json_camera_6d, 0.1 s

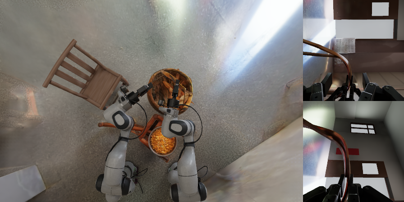R 165 -122 1036, 19 -98 1, -10 -3 -99, 12. L -2 -100 1036, 81 -59 3, -3 -10 -99, 59. Camera 1722, -2 -11 -99
{"right": {"position": [0.165, -0.122, 1.036], "rotation": [-0.976, -0.192, 0.103, -0.100, -0.028, -0.995], "gripper": 0.012}, "left": {"position": [-0.002, -0.100, 1.036], "rotation": [-0.586, -0.805, 0.095, -0.028, -0.097, -0.995], "gripper": 0.059}}

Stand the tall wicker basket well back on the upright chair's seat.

{"right": {"position": [0.142, -0.133, 1.020], "rotation": [-0.990, -0.140, 0.005, -0.006, 0.006, -1.000], "gripper": 0.000}, "left": {"position": [0.003, -0.111, 1.028], "rotation": [-0.543, -0.824, 0.162, -0.128, -0.110, -0.986], "gripper": 0.060}}
